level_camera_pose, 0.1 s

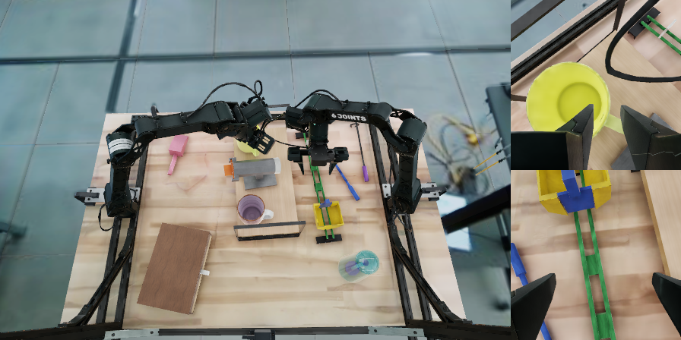R 185 939 408, 5 86 -51, -99 9 5, 81. L -22 877 509, 28 88 38, 79 2 -62, 23. Camera 1036, -2 92 40, 100 2 0
R546735352505586449401509505081 L494719377528588538579502438023

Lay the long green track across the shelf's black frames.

R548740353507581442400506496081 L494719377527588538579502438024
